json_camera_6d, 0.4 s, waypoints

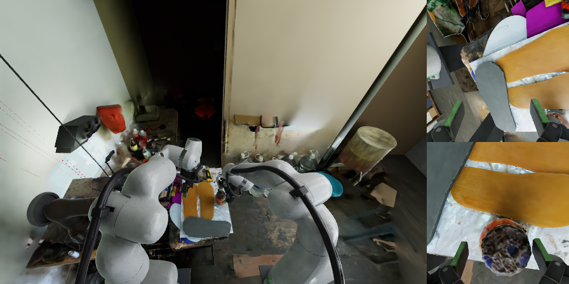R 52 363 1163, -49 72 49, -30 -67 68, 85. L -149 297 1039, -16 91 38, 27 -33 90, 86. Camera 1160, -1 -71 -71
{"right": {"position": [0.052, 0.363, 1.163], "rotation": [-0.816, -0.186, -0.548, -0.304, -0.668, 0.679], "gripper": 0.085}, "left": {"position": [-0.149, 0.297, 1.039], "rotation": [-0.951, -0.243, 0.194, 0.269, -0.330, 0.905], "gripper": 0.086}}

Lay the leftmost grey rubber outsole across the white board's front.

{"right": {"position": [0.057, 0.329, 1.131], "rotation": [-0.814, -0.185, -0.551, -0.301, -0.677, 0.671], "gripper": 0.085}, "left": {"position": [-0.149, 0.296, 1.039], "rotation": [-0.950, -0.243, 0.194, 0.269, -0.332, 0.904], "gripper": 0.086}}
